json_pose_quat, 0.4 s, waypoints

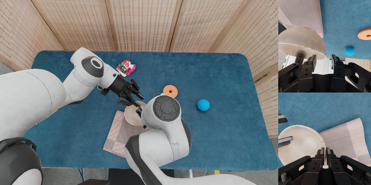R 393 -26 168, 9 12 -99, -59 -80 -15, 5. L 485 15 177, -33 -77 -55, 94 -29 -17, 34. Camera 249 -6 873, 37 3 -93, 8 -100 0
{"right": {"position": [0.393, -0.026, 0.168], "rotation": [0.070, -0.948, 0.311, -0.025], "gripper": 0.005}, "left": {"position": [0.485, 0.015, 0.177], "rotation": [0.218, 0.683, 0.556, -0.421], "gripper": 0.034}}

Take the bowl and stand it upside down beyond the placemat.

{"right": {"gripper": 0.000}, "left": {"position": [0.486, 0.013, 0.174], "rotation": [0.220, 0.682, 0.556, -0.420], "gripper": 0.000}}
